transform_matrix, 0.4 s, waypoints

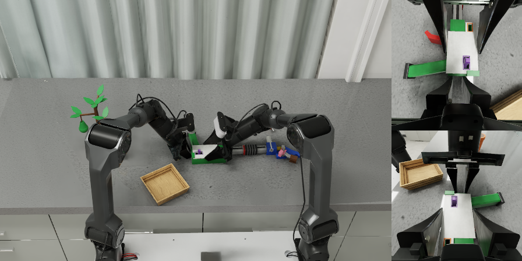R 307 -8 37, -4 78 -63, 100 5 0, 57. L 310 68 25, 2 -49 -87, -100 -5 0, 17. Camera -653 64 1065, 71 -2 -70, -2 -100 0
right matrix: -0.034 0.999 -0.043 0.307 0.628 0.055 0.777 -0.008 0.778 -0.001 -0.629 0.037; gripper: 0.057
left matrix: 0.048 -0.999 0.022 0.310 -0.869 -0.053 -0.493 0.068 0.493 0.005 -0.870 0.025; gripper: 0.017

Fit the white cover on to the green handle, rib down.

right matrix: -0.038 0.998 -0.041 0.307 0.631 0.055 0.773 -0.009 0.775 0.004 -0.633 0.039; gripper: 0.077
left matrix: 0.048 -0.998 0.027 0.311 -0.867 -0.055 -0.495 0.068 0.496 0.001 -0.868 0.027; gripper: 0.016
